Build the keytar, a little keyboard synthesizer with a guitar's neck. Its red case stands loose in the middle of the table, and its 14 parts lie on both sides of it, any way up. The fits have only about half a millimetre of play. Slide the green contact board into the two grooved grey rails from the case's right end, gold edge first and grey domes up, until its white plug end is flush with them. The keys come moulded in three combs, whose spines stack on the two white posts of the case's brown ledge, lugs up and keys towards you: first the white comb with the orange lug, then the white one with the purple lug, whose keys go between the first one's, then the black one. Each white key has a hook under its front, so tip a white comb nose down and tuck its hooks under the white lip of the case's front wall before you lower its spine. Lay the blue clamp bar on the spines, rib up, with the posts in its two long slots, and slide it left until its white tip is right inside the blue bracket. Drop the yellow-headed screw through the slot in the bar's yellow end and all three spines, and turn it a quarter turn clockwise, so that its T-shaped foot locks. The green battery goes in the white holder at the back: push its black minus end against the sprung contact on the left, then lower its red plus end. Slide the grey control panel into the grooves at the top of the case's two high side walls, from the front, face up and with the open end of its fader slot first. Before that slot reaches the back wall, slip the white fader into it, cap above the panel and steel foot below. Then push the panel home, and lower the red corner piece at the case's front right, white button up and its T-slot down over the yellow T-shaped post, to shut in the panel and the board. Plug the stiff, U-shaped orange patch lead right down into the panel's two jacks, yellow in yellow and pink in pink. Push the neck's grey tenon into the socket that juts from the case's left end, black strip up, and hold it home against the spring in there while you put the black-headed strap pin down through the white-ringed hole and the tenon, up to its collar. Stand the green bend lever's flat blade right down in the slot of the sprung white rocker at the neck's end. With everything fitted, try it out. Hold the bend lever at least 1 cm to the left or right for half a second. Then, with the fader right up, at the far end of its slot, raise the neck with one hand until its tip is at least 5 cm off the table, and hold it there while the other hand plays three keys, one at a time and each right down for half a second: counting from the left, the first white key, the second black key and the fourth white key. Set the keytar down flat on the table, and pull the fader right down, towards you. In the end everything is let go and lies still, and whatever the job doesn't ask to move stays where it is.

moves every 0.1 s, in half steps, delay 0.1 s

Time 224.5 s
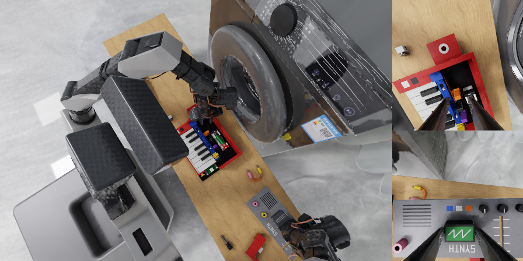C577 R571677212507600506564500423043 L508686304506598482598498522024

R483472530499468502490 L457486548505532496500
R486484525499478502490 L466490537504518501500
R488482526500476500490 L469486540504516498500
R482480531497466501490 L458486546504530498500
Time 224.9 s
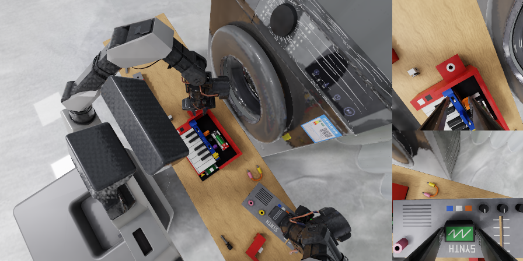C577 R568674216504600505577500437043 L502684310505599484600495502024

R486484525500478500490 L465488539504518501500
R487482527500476500490 L467486540506518499500
R481480528499468502490 L456488545506530499500
R485484526502476501490 L466492537504518498500
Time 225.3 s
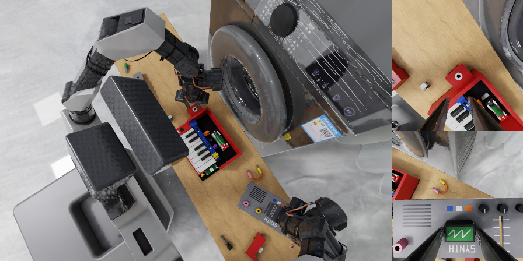C577 R564671222502600505589500454043 L494682318501599486598496481024

R485484523500476500490 L468488541505518496500
R480482527499468502490 L457486548507530497500
R484484525502478501490 L465490539504518501500
R484486525500476500490 L467488540504518498500
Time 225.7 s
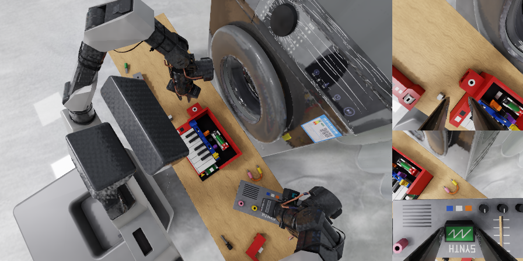C577 R561669227500600505595501470043 L487680326501599489594495467024

R479484529497468501490 L458488546506530499500
R484486525500476500490 L466490537506516499500
R482488524502476501490 L468486539504518498500
R475488527499468502490 L457486548507530497500
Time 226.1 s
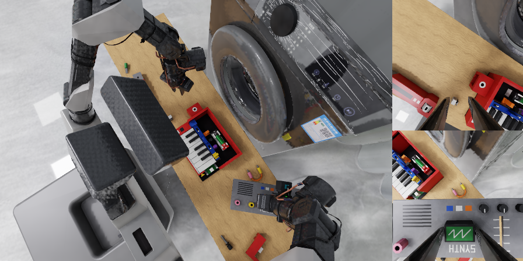C577 R558667231499600504599501486043 L481678331500600491587496451024

R480490523499476502490 L465490539506516499500
R480490523499476502490 L466488537504518498500
R476490525499468502490 L458488546504530498500
R480492523502476501490 L465490539506516499500
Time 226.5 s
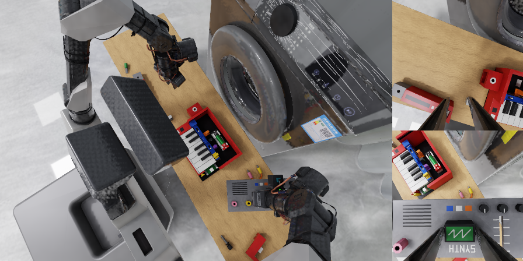C577 R554665235498600503600502505043 L474676339499600494576497435024

R480492523502476501490 L466488537507516497500
R477492524500470500490 L460488543505528496500
R479494522500476500490 L464490536504518498500
R482496517499480502490 L472490532506514499500
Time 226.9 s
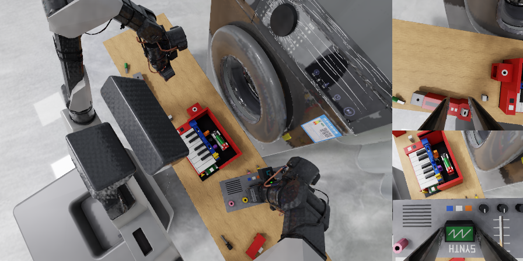C577 R549664240497600503597502526043 L465674347499600498563499422024

R483496515499480502490 L473492530504518498500
R482496517500480500490 L472492532504514498500
R484496513500484500490 L475492527504510498500
R490496508499490502490 L485494516503506499500
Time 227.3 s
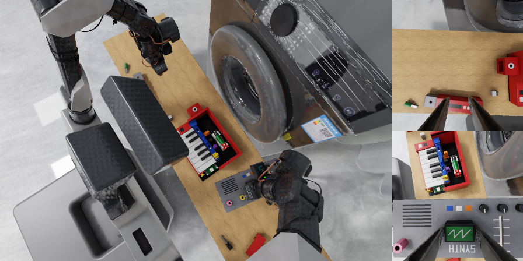C577 R546664243496600502593503538043 L461673352500600500552500415024

R490496508500488500490 L493498510
R489498510500486500490 L498500503
R486498510502486501490
R489498510500488500490
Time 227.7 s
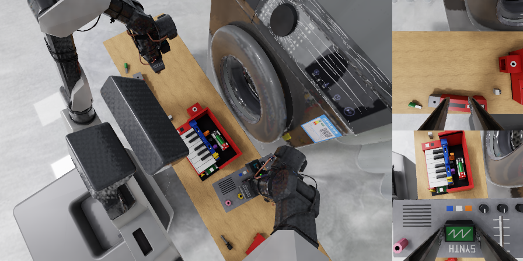C577 R544664245496600502589503546043 L460672353500600501552500414024

R489498510500488500490
R489498510499486502490
R492498505499492502490
hold
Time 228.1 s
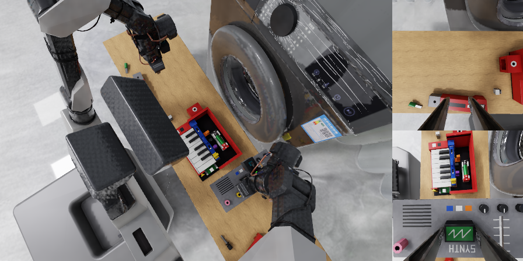C577 R542664247495600501585503552043 L460672353500600501552501414024

hold
hold
R486498510500484500490
R473498523502468501490
R461502530502460501490
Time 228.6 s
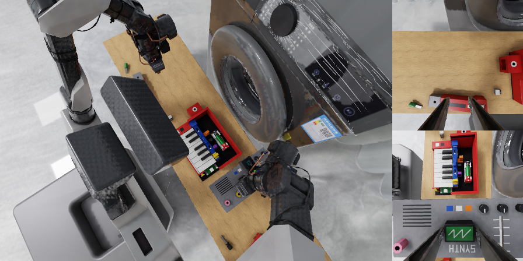C577 R541663248495600501581503559043 L460672353500600501552501414024

R461506530500460500490
R459508530500460500490
R460508529502460501490
R458508528502460501490
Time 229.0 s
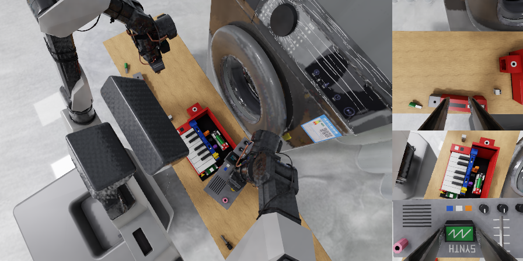C577 R532665254495600500558503581043 L460672353500600501552501414024

R461510527500462500490
R458512528502460501490
R458514528502460501490
R458516525501462498490
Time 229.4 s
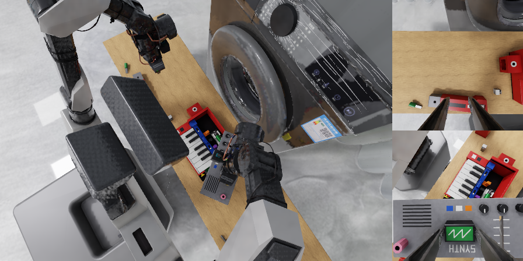C577 R525666258495600499536502593043 L460672353500600501552501414024

R458516525501462498490
R456518524502460501490
R457520522502460501490
R456520519501460498490
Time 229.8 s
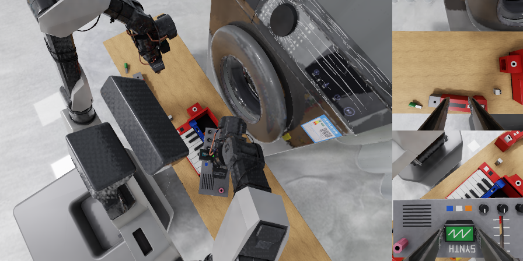C577 R516669264496600500505500600043 L460672353500600501552501414024

R455520518501460498490
R453520517501460498490
R455522518501462498490
R454522515503460499490
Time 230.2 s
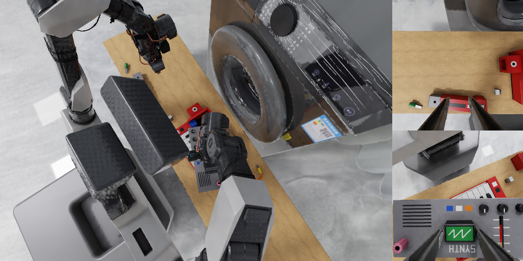C577 R508673267498600500477499597043 L460672353500600501552501414024

R454522515503460499490
R454524513501462498490
R452528514501462498490
R464536508500474500490
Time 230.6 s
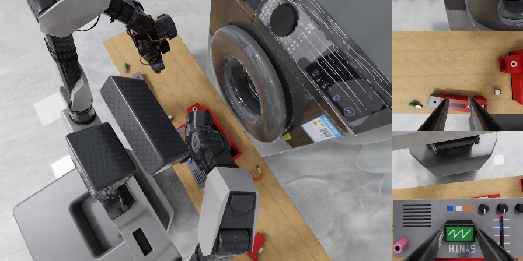C577 R500677270499600502454498589043 L460672353500600501552501414024

R476538504500488500490
R487534501498494499490
R491528499
R493524500500496500490
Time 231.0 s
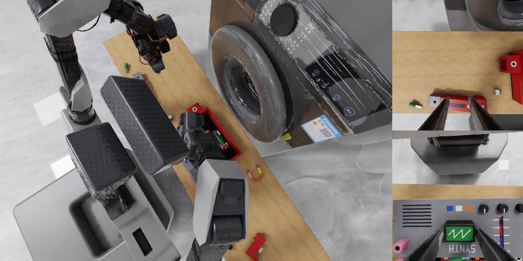C577 R496683271499600501446498584043 L460672353500600501552501414024

R493518500
R494516501
R494516501500498500490
R496516499
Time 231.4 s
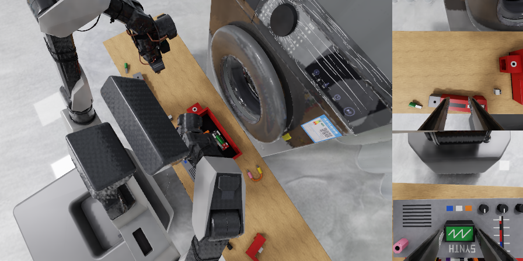C577 R495687272499600502444498583043 L460672353500600501552501414024

R496514499500496500490
R497508501
hold
hold
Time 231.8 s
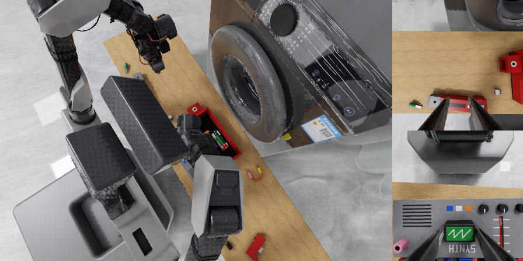C577 R494688271499600501443498582043 L460672353500600501552501414024

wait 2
R503506502498502499490
R504510505
R506514506
R507516504497502498490
R507510504
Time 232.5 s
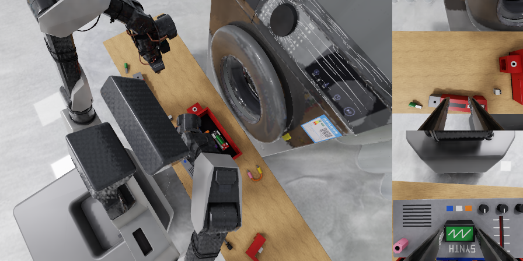C577 R494690272499600501443499582043 L460672353500600501552501414024

R503504502
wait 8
R502504504
R504506505
R504510505
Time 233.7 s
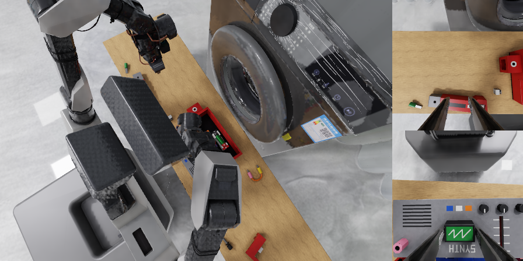C577 R495691273500600500444500583043 L460672353500600501552501414024

R503510502
R502508504
R504504505
R503502507
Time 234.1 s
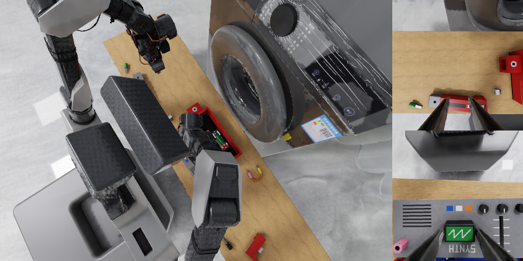C577 R496693273500600499444501583043 L460672353500600501552501414024

R505500508
R501500506
R502502501
hold
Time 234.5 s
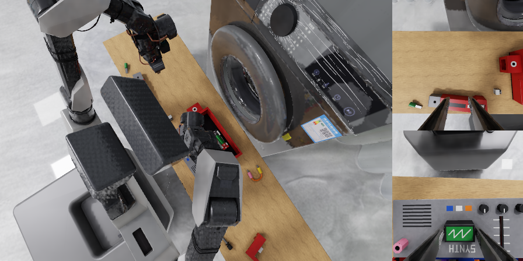C577 R497693274501600500444500583043 L460672353500600501552501414024

hold
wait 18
R501500503499500502490
hold
R502500504
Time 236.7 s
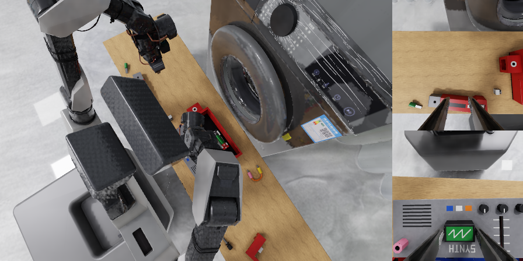C577 R497693274500600500444500583043 L460672353500600501552501414024

hold
hold
hold
hold
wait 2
